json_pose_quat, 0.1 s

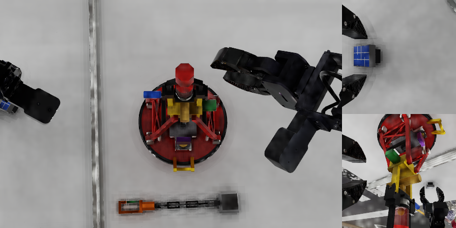R 499 -105 211, 45 63 -63, 33 54 77, 32. L 534 320 28, 9 17 -98, -85 53 1, 64. Camera 203 11 1071, 25 -2 -97, -8 -100 0
{"right": {"position": [0.499, -0.105, 0.211], "rotation": [0.138, 0.257, 0.867, 0.405], "gripper": 0.032}, "left": {"position": [0.534, 0.320, 0.028], "rotation": [0.082, -0.482, 0.871, 0.050], "gripper": 0.064}}

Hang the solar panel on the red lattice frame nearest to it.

{"right": {"position": [0.498, -0.105, 0.211], "gripper": 0.033}, "left": {"position": [0.535, 0.319, 0.028], "rotation": [0.082, -0.482, 0.871, 0.045], "gripper": 0.023}}
